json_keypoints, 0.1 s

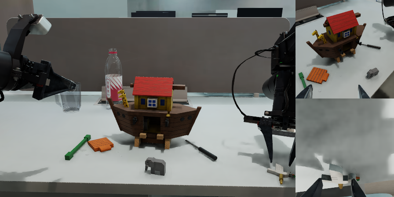R 314 -289 28, -40 17 -90, -39 -92 0, 32. L 254 161 205, 71 -63 -32, -67 -75 -1, 51. Camera -223 -18 306, 96 4 -26, 4 -100 0
{"right": {"points": [361.6, -309.0, 136.2, 324.6, -264.9, 27.7, 303.9, -313.0, 27.8]}, "left": {"points": [169.2, 236.1, 243.9, 230.7, 134.5, 204.4, 277.8, 187.3, 205.4]}}

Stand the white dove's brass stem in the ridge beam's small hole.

{"right": {"points": [361.8, -309.2, 127.5, 325.2, -265.4, 18.9, 305.1, -312.4, 18.8]}, "left": {"points": [169.3, 236.2, 243.8, 231.1, 135.0, 204.3, 277.6, 187.2, 205.3]}}
